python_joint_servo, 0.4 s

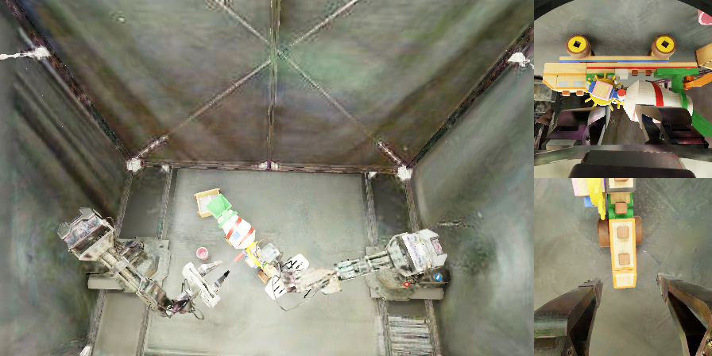R joints 13 7 2 -17 73 62, -47 -44 178, 24 18 -95, 71 -71 4, 50. L joints -43 -8 46 66 70 57, -32 144 172, 62 -61 -50, 70 71 1, 31. Camera -219 11 1244, 44 0 -90, 3 -100 2
right.servo_j([0.234, 0.123, 0.043, -0.294, 1.269, 1.090])
right.gripper.move(0.050)
left.servo_j([-0.743, -0.144, 0.798, 1.159, 1.227, 0.996])
left.gripper.move(0.031)

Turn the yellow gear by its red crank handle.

right.servo_j([0.245, 0.104, 0.024, -0.289, 1.288, 1.086])
right.gripper.move(0.051)
left.servo_j([-0.762, -0.151, 0.779, 1.140, 1.251, 1.012])
left.gripper.move(0.032)
